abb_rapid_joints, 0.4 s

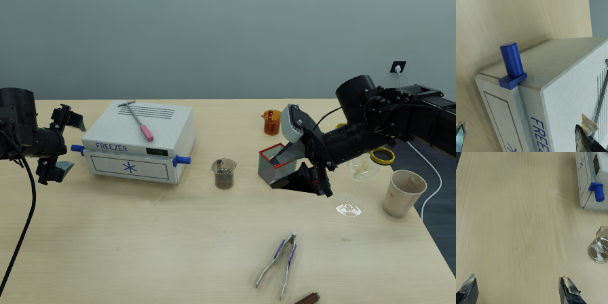R joints 15 106 95 -52 -51 -59, 381 -63 203, 5 83 -56, 100 -6 0, 61. L joints 12 111 88 -19 14 -62, 539 382 135, 74 -8 -67, 62 -31 72, 81. Camera -34 30 605, 76 0 -65, -1 -100 0
T_ROB_R: MoveAbsJ [14.5,105.7,95.1,-52.2,-51.5,-59.0], vmax, fine, tool0;
T_ROB_R: g_MoveTo 60.6;
T_ROB_L: MoveAbsJ [12.3,111.0,88.1,-18.6,14.5,-62.4], vmax, fine, tool0;
T_ROB_L: g_MoveTo 81.3;

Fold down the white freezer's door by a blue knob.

T_ROB_R: g_MoveTo 62.3;
T_ROB_L: MoveAbsJ [16.7,122.6,102.7,-26.5,19.7,-70.7], vmax, fine, tool0;
T_ROB_L: g_MoveTo 82.2;
